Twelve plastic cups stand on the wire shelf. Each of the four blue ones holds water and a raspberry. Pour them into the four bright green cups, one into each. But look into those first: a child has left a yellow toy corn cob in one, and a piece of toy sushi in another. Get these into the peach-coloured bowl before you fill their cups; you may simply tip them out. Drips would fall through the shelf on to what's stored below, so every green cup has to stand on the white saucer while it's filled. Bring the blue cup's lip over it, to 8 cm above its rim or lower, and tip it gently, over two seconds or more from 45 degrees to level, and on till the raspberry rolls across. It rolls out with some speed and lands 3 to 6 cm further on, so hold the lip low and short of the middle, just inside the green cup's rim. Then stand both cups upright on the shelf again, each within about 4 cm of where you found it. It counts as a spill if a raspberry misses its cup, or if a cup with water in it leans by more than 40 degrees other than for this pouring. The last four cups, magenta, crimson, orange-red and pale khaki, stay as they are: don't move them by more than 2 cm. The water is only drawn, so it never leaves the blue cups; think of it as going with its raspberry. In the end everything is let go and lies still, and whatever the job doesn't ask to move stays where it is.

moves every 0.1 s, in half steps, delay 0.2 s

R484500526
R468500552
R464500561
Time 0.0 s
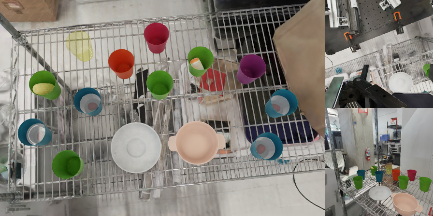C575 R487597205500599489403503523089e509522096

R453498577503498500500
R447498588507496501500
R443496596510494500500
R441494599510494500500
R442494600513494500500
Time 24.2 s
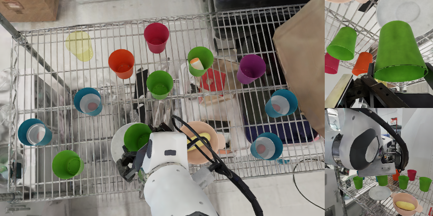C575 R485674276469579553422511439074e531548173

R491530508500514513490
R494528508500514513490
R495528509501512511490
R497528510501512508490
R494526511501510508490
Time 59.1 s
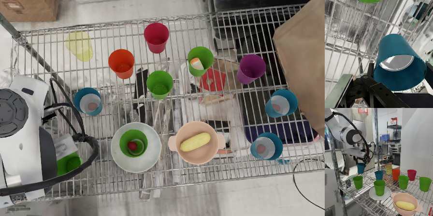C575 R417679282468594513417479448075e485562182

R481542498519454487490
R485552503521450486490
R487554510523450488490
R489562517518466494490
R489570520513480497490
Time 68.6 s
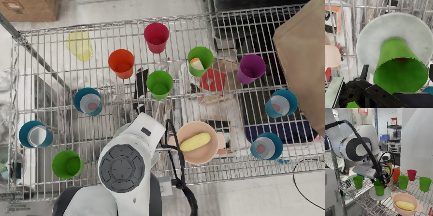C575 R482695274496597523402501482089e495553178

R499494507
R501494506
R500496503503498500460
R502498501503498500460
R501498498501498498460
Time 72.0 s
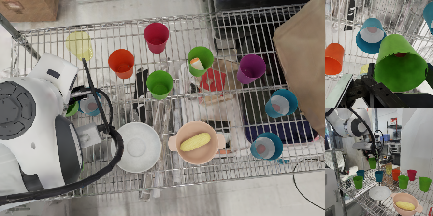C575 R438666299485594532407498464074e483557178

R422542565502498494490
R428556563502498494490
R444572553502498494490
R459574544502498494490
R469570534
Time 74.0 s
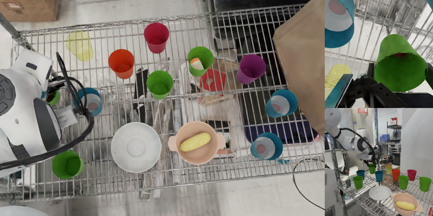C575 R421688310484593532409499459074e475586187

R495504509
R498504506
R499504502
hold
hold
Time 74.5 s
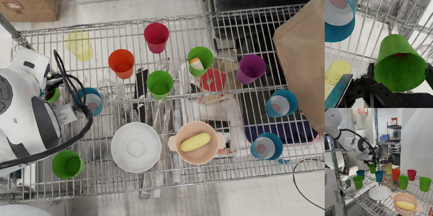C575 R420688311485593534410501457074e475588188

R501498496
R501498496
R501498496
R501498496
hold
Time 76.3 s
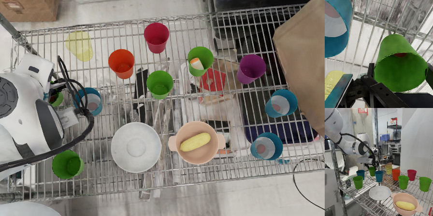C575 R420695311486593533409501458074e475594188

R499506507502500501515
R501506506502500501515
R500504503502500501508
hold
hold
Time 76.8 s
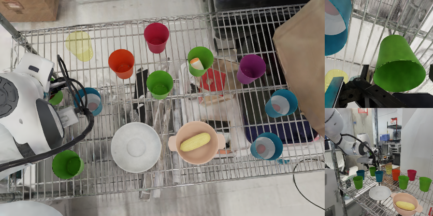C575 R420696312486593533409501458089e475596188

hold
hold
hold
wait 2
R501472498
R504442498
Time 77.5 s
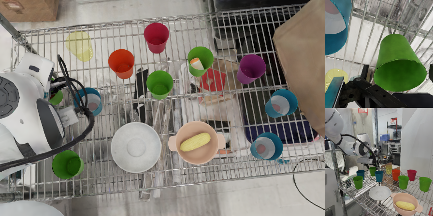C575 R419695312485593534409501458089e475596188

R527432501500504500500
R552430503500508500500
R580446503500510500500
R597464501500512500500
R604480499501514498500
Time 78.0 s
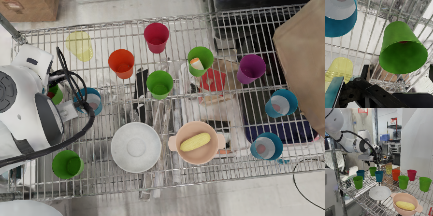C575 R423687316485591537408501460089e477591189

R603488496501512498500
R600490494501512498500
R601488497500512497500
R601486497500512497500
R601486499501512498500
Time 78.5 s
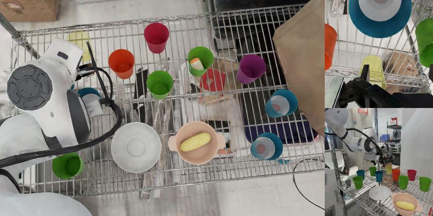C575 R439685320487590541406501467089e482585190

R601486499501512498500
R601488499503512500500
R601490499503512500500
R601490499501512498500
R601490499501510498500
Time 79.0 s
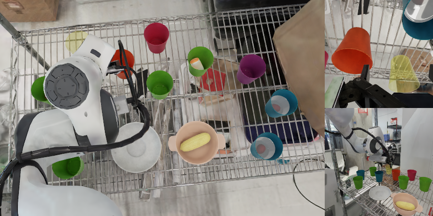C575 R457685324490589545403501476089e488582191

R600488501501510498500
R598488502503510500500
R598488502503510500500
R598488502503510500500
R598490502501510498500
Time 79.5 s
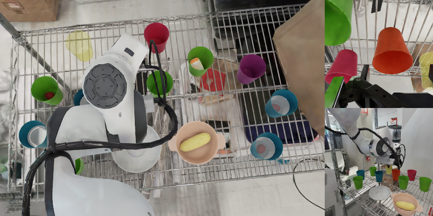C575 R475685328493587549401501485089e494582193

R597490504501510498500
R596490506503508500500
R595492507503508500500
R595494510503510500500
R592496510503510500500
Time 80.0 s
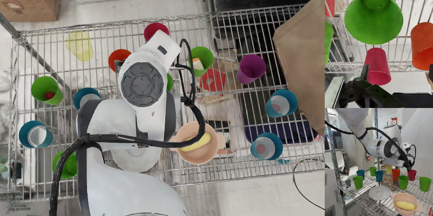C575 R493684332497586552400501492089e501582194

R591498515506510499500
R590500519506508499500
R590500522506508499500
R585502525506508499500
R575500525506508499500
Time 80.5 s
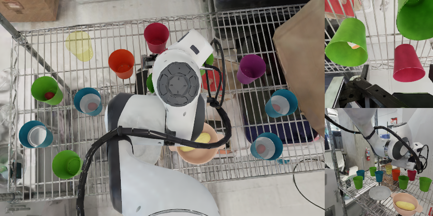C575 R510683334501584554400501500089e507583194

R562500525506506499500
R539500519
R532500518
R526500516503500500500
R527500514
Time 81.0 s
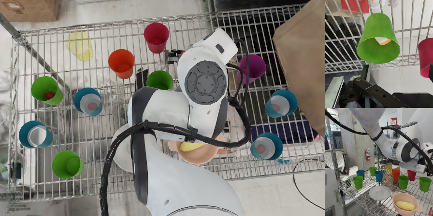C575 R521683336503583555400500505089e511585195

R526502513503500500500
R524502512
R521502512501500498500
R520500511
R520500511
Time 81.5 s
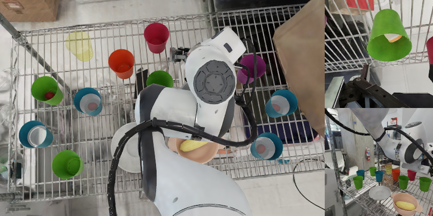C575 R526683338504582556400500507089e513587195

R515500507
R511502506
R506502505
R502502504
R503502503
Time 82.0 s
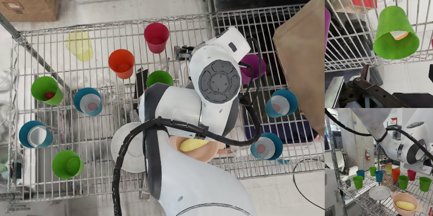C575 R528683338505582557400500508089e514589196

hold
hold
hold
hold
hold
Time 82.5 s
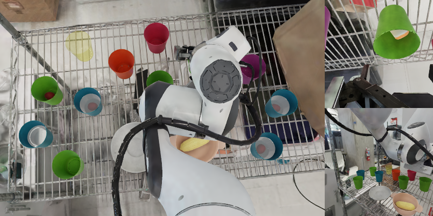C575 R528683339504582557400500507089e514589196

hold
hold
hold
hold
hold
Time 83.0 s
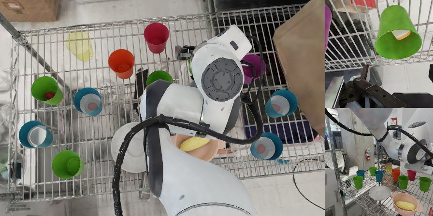C575 R529683339504582557400501507089e514591196

R499524502
R499548502
R500570503
R501582506
R501564508
R504542511
R504516514507502501500
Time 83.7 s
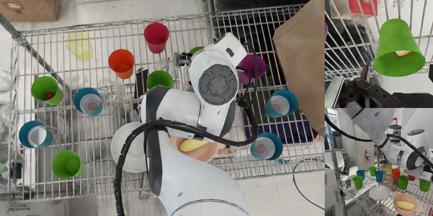C575 R528693338504584555400501506089e514596196

R504500514507504501500
R506492512507504501500
R505490509506504502500
R505492507
R503494505
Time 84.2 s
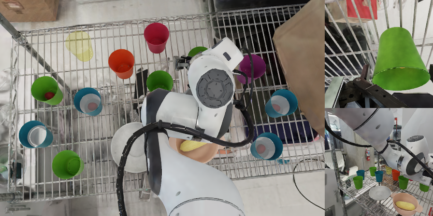C575 R528697338504583555400501506089e514601197

R503496505
R503498503
R502500501502502501460
R503500500500500500460
R501500498500500500460
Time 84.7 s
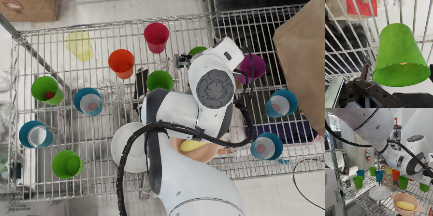C575 R528696339504582557400500507086e514602197

R500498500500500500460
R500500500500500500460
R498500499500500500460
hold
hold
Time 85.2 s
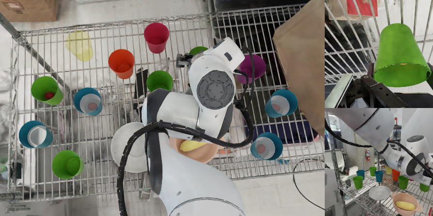C575 R529696339505582557400500508074e514601197

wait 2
R498478499
R500456497
R500426484
R502402468
R504402444
R505410421493498499490
R506428397492498501490
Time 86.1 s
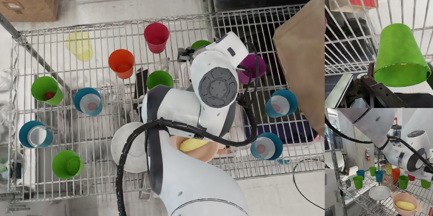C575 R529688341505580560400500508074e514596196

R506444381490496500490
R505462380489482494490
R504470384488468490490
R503476394487456484490
R507478403487448481490
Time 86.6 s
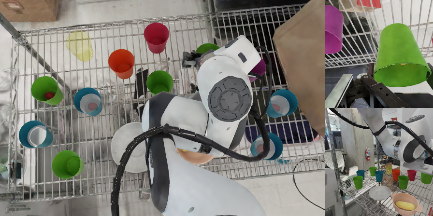C575 R531677331505580559400501507074e516576192

R508480411488446480490
R505482414491444480490
R504486416491444480490
R503488417489444478490
R504490419489444478490
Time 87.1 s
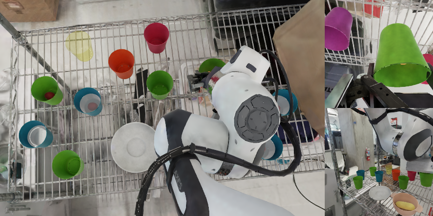C575 R533675318495583556404512475074e528565186

R503492417486444479490
R504492416486444479490
R506492417486442479490
R507492415486442479490
R507494415486444479490
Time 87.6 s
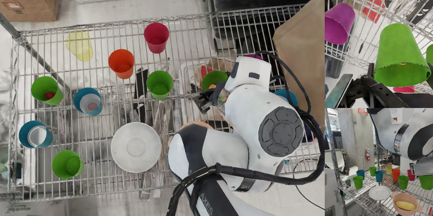C575 R534674309489585551419522445074e537561180

R507496415488444477490
R506496417488444477490
R506496417488444477490
R508496417486444479490
R509494419486446479490
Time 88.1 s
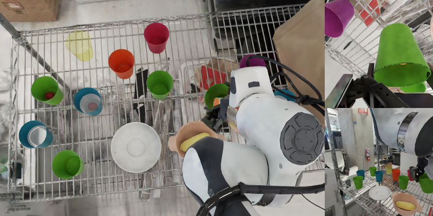C575 R535674301484589544441527424074e543557175

R509494425488452480490
R507494431488458483490
R505494443490470487490e508474471
R504494447490474490490
R505496450492476491490
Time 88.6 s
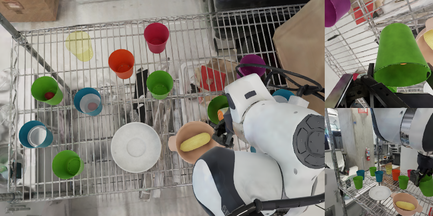C575 R536674292483592536469529409074e547555171

R508498449490476490490
R509498448492474488490
R508496449492476488490
R507494454492482491490
R504494460491488492490
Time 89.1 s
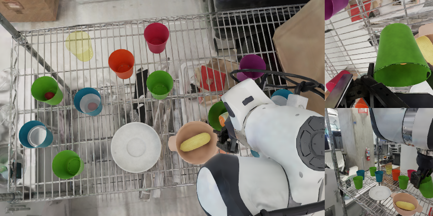C575 R536674289482593533482530406074e549554169

R506494464492490494490
R505494468492492494490
R505496468493494497490
R505496468493494497490
R504494473494496498490
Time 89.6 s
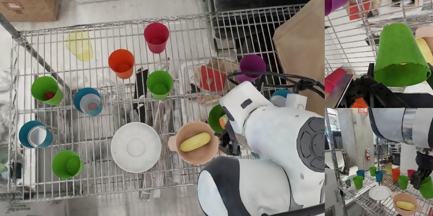C575 R536674287483593531486529405074e549553168

R504494480
R502496488
R498498496
hold
R496502505
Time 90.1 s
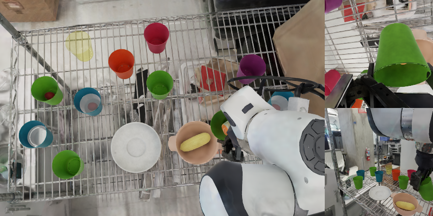C575 R537673284484595528489527404074e549551166

R498502506
R498502506
R499502504
R499502504
R499502504
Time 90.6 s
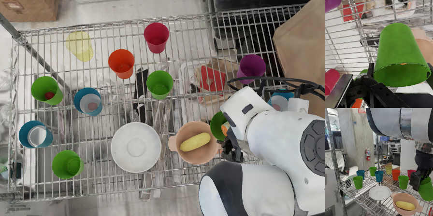C575 R537673283483595528488526404074e549551166

R499502504
R501502506
R502506507504498488490
R504512508509496476490
R508516509513492462490
R511518506516492451490
R509514502516494446490
R508506499517494444490
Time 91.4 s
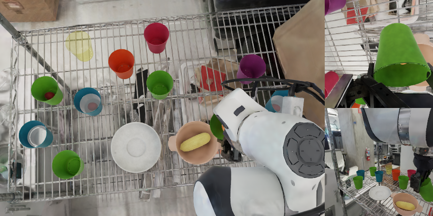C575 R538677285494595531496531405074e542550170

R507502498518496445490
R505500497518496445490
R504502495519496448490
R501504496517494450490
R497510500517494450490
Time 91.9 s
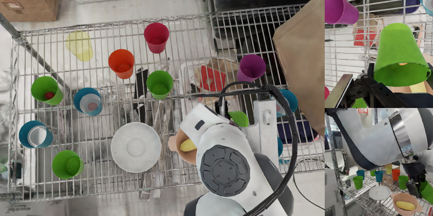C575 R540681285526588540514537408074e518550177

R497520503517494450490
R497524510522496451490
R501526518525496450490
R504522524525498450490
R504520527526496452490
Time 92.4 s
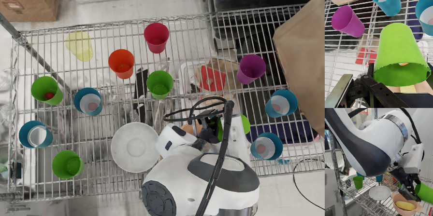C575 R539683282551572548528539412074e492555179

R501510524525496456490
R498502522524496458490
R496494520523496462490
R492488519521494465490
R491488518519494467490
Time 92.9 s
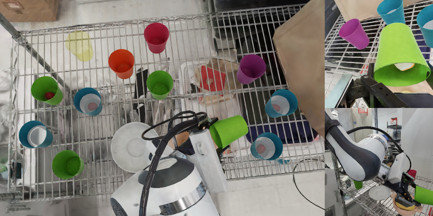C575 R540686282567551554537540416074e476565179

R492488517520494470490
R490490515518494471490
R489492514520496472490
R489492514519496474490
R486494514517496475490
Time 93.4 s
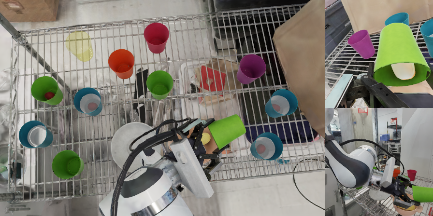C575 R539685282575531559547538420074e467573178

R487498516514496483490
R489498517512496492490
R491498518510496498490
R493496518507496501490
R493496518507496501490
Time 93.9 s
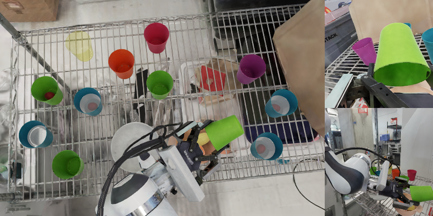C575 R538685281577520560551536422074e462578177

R493496515507496501490
R494496513506496499490
R497498510
R497500507
R499500504
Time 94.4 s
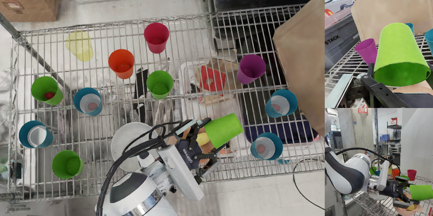C575 R537684283577519561551538423074e462579177

hold
hold
hold
hold
R503498500495502509490
